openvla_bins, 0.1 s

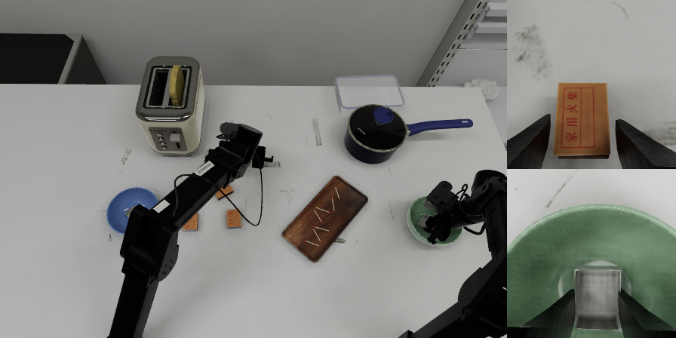R 468 147 932, -18 35 92, 75 -56 36, 33. L -26 -50 1008, 10 -21 97, 99 15 -7, 50. Camera 902, 1 -50 -87

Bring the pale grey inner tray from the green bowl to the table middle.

129 120 116 128 128 127 90 129 128 125 129 129 129 149
